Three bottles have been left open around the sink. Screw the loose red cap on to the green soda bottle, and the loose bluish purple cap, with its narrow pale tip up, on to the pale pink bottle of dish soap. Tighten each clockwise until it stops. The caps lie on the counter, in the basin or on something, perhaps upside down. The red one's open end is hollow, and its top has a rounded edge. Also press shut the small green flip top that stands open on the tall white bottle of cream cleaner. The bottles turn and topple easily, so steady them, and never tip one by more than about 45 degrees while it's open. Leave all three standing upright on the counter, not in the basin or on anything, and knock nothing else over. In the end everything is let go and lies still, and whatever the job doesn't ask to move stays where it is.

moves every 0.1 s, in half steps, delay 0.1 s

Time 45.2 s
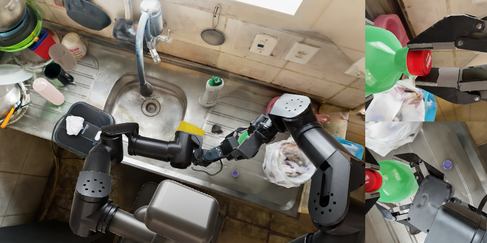C575 R566747303499600499427500568028e579640240 L571767305589524537539500408081e436750293

hold
R500500500502500501526
R500500500502500501526
R500500500500500500522
R500500500500500500506
hold
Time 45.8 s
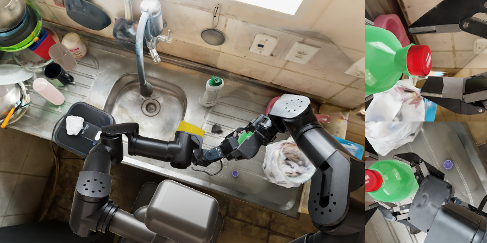C575 R566747303499600500427499568052e579639240 L571767305589524537539500408081e436750293

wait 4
R500452500
R498404499500500503500
R500426507e514484463
R501474508e513498485
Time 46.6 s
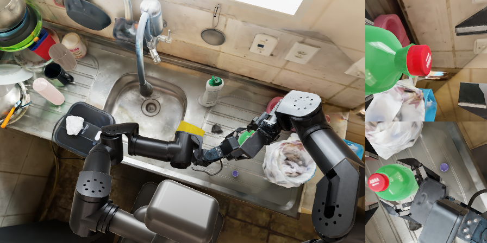C575 R566736302498600499427499568053e579637236 L571767305589524537539500408081e436750293

hold
hold
L499500502500500500526
L499500502500500500526
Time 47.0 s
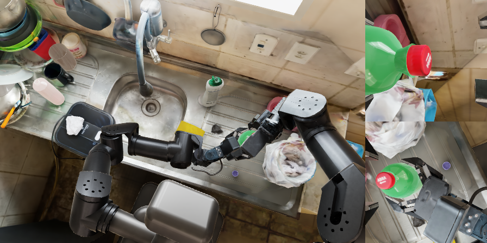C575 R566735303497600500427498568053e581637235 L571767305589525537539500408082e436750293

L498500503501500498522
L498496506501500498507
L499498504
L500496503
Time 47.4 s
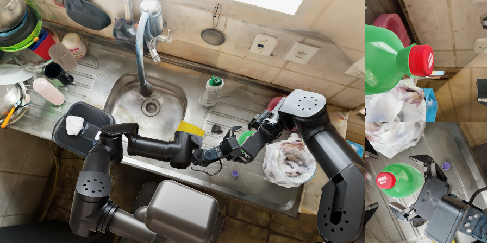C575 R566735303497600500427498568053e581637235 L570768304590525537538500408106e435750293

L500496503
L500496503
L500496503
L472490490
L446484479
L434484468
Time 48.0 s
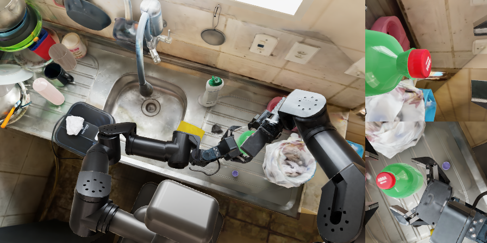C575 R566735303497600500427498568053e581637235 L565765304590524538539500408106e432749293

L457492475
L464508465498504510460
L457518450496508519460
L474506464499508512460
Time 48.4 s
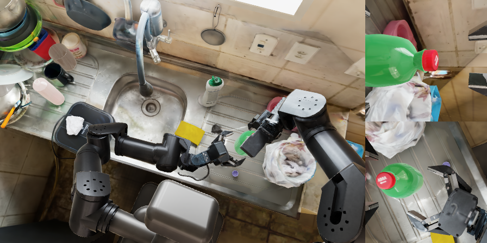C575 R566735303497600500427498568053e581637235 L555766297588531535536501407077e424747293

L488508475499506512473
L489520468497508518486
L494522457497512522494
L499526453499514526500
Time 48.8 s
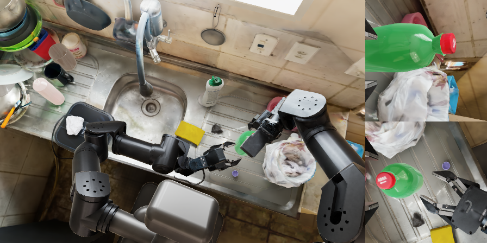C575 R566735303497600500427498568053e581637235 L553771291585543529531504405052e426746295

L509528455499516529500
L517532458497518532500
L523530467497516532500
L526528474498516530500
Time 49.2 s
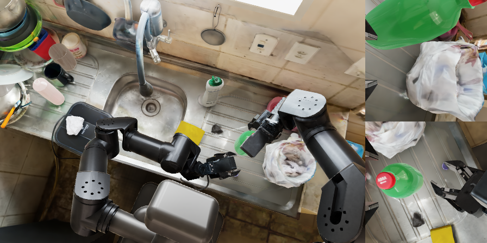C575 R566735303497600500427498568053e581637235 L554778282577561519519507402051e435744298

L524524480499514526500
L519520484501512523500
L513522482499514526500
L509524484497516529500
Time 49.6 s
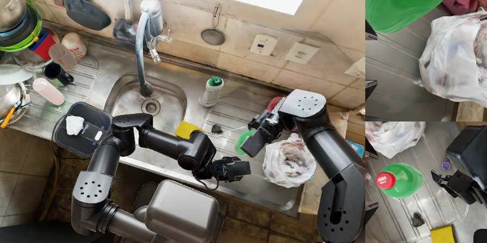C575 R566735303497600500427498568053e581637235 L558784276563577509505507400051e451741300

L508514496497510518500
L501508498498508513500
L492512494497510518500
L496512495498510520500e538458515
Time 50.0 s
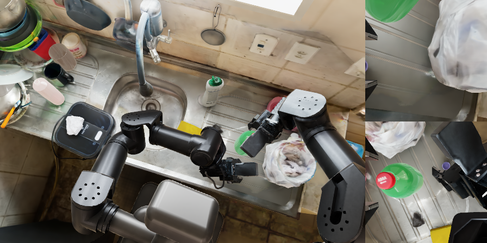C575 R566735303497600500427498568053e581637235 L558787275552585503497505400051e459736301

L495514497498510520500e539450518
L498508503501506513500
L496508502499506512500
L492512497497508515500
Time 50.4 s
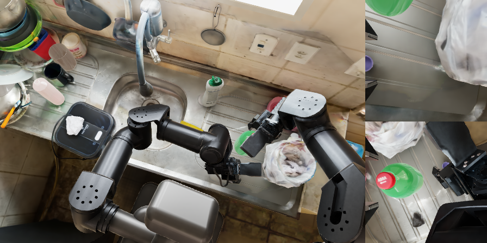C575 R566735303497600500427498568053e581637235 L557789274543590499492502400051e465729303

L494512498497508518500e535458505
L497508498499506512500e528458510
L500504507505502503500
hold
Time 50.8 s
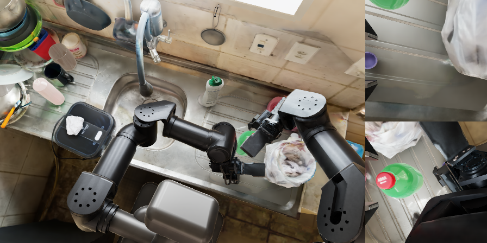C575 R566735303497600500427498568053e581637235 L556791274535594496487500401051e470724304

hold
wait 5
L500512497e501504498
L498534496e500514493
L495542497499500502500e499518492
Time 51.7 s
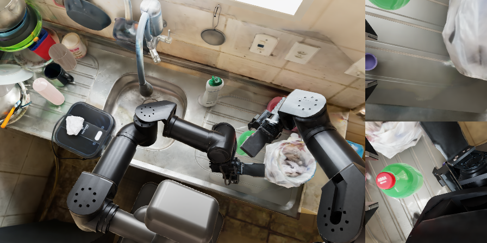C575 R566735303497600500427498568053e581637235 L556793274535593497487501401051e470724304

L493526495e500512493
L498508499
hold
hold
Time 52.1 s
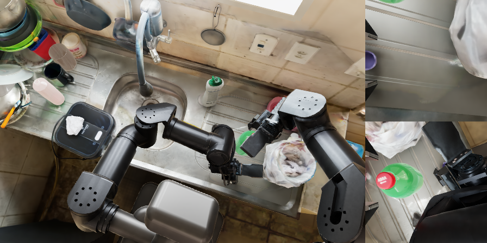C575 R566735303497600500427498568053e581637235 L555796274534594496487500401051e470726303

hold
L498502499499500502460
L498500499499500502460
L500500500500500500461
L500500500500500500476
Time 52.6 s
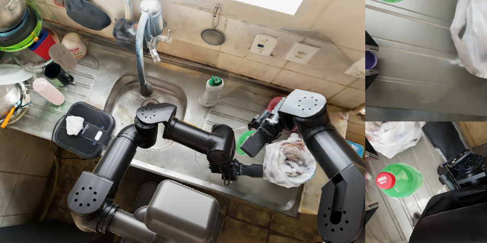C575 R566735303497600500427498568053e581637235 L555797274534594496487500401024e470726303

L500500500500500500476
L500500500500500500476
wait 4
R491496496508490503486 L500488500
R484494491515482506486 L500476500
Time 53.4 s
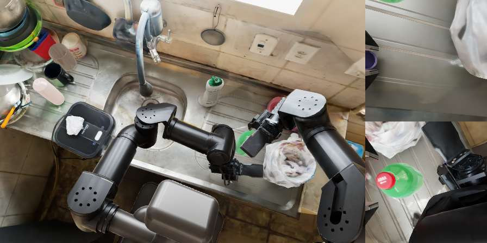C575 R565735303497600501426497567051e581637234 L555796274534594495487500401024e470726303

R482490490515484506490 L502474501
R480490491518480505500 L502472501507504490490
R476490488521474508500 L498470499511510484490e475486519
R474492484523472509500 L495478497516514477490e463492521
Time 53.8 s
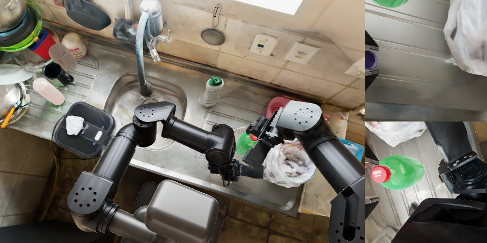C575 R561734301491599514416485551039e585636227 L556790273539592497485504401024e467725305

R474494484524472507500 L491488499521516473490
R474496484524472507500 L485492490521516473490
R473496486524472507500 L483492486518516474490
R473500486524472507500 L484492484518518474490
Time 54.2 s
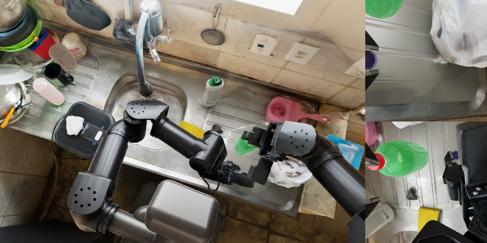C575 R557734298482594529408474528039e592638218 L555787273558581507477524406024e458725308

R473504486523472509500 L483492486520518475490
R476508486523472509500 L480492483520516475490
R479510488523474509500 L480490486520516472490
R479512488523474509500 L478488489520516472490
